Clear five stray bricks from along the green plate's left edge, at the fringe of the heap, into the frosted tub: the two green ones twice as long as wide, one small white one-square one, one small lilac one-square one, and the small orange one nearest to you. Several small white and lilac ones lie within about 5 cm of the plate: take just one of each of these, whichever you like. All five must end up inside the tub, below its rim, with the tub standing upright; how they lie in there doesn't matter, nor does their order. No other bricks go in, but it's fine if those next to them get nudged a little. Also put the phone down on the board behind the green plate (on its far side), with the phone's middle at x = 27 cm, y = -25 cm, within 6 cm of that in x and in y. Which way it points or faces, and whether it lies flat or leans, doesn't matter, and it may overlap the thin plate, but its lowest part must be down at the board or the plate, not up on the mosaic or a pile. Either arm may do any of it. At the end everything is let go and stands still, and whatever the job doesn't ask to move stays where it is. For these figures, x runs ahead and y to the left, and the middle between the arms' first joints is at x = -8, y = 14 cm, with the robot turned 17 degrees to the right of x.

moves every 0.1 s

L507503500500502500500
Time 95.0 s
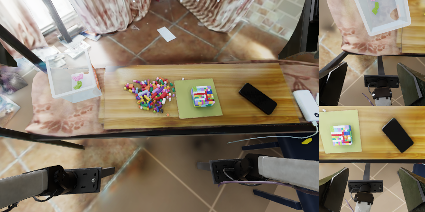C568 R587562311498588548600500504087 L409562300494587549600503507087

L514507500500505500500
L526513500501508499492
L536514499503511499492
L536509499505510499495
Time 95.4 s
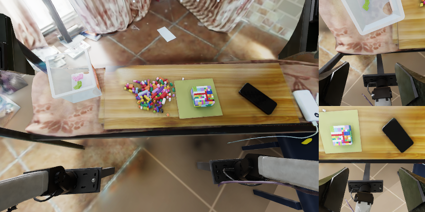C568 R587562311498588548600500504087 L417569299500589545600502496080

L536507501506510499493
L536508503506510498493
L539512503505510498500
L527507503505506498500
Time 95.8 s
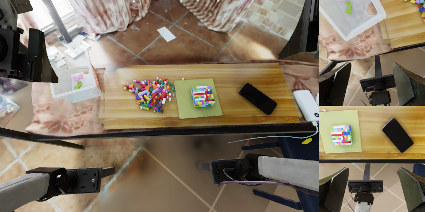C568 R587562311498588548600500504087 L429574299508589546598501481073

L528506504505506498493
L530507504506507498493
L538512502505509498500
L529507501505506498500
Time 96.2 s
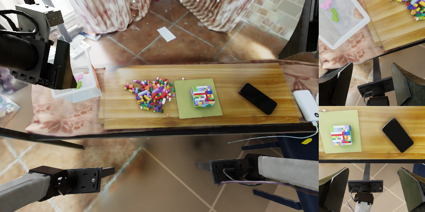C568 R587562311498588548600500504087 L440579299514588545595500470067

L527506503505506497493
L530507504506506497493
L537511503505509497500
L530506502505507497500
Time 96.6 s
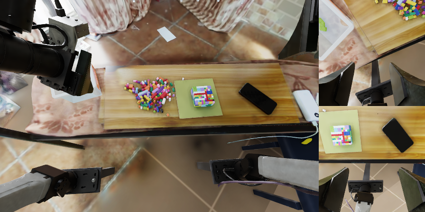C568 R587562311498588548600500504087 L448584299519588544592500461060

L528506504505506497493
L532509505505507497493
L539514504504510497500
L531510504503507497500
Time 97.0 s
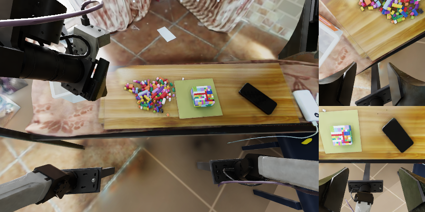C568 R587562311498588548600500504087 L459588298526586544586500449054

L530512506502507497493
L534514506502508497493
L543519504502511497500
L533515503501508498500
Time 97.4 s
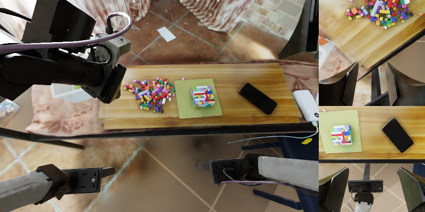C568 R587562311498588548600500504087 L469593299531585542580500441047

L532514505502508497493
L535514505502509497493
L543518503502512497500
L534515502501510497500
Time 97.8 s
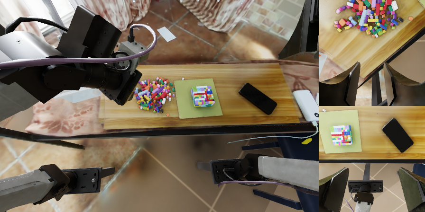C568 R587562311498588548600500504087 L479597300535585540575500433041

L534515502501510497493
L537514502502512496493
L546518501501515496500
L537514500501512496500
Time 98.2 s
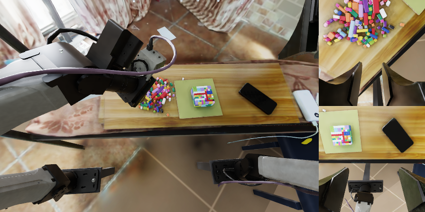C568 R587562311498588548600500504087 L488603300539585536568500427035

L537513501501513496493
L540510502502514495493
L548515500502517495500
L551517500502517495495
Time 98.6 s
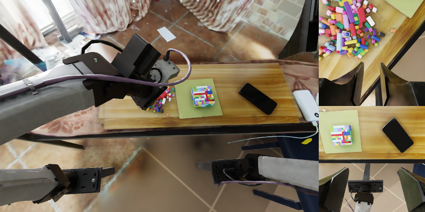C568 R587562311498588548600500504087 L496610299542585531561499420028

L551513502503516494495
L545506504504513494500
L537506504503509494500
L529508502503506495500
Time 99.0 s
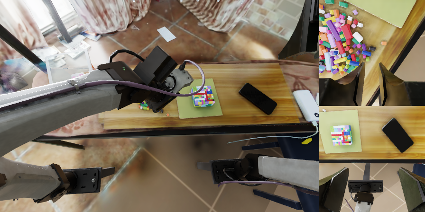C568 R587562311498588548600500504087 L506617299546585527551500414024

L523509501502503496500
L520509500502502497500
L516510499
L512511500
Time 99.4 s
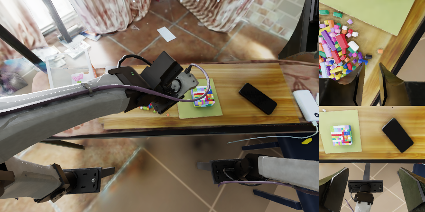C568 R587562311498588548600500504087 L511619299549583527548500412024

L510512500
L508514499
L507515498499499501500
L506515497
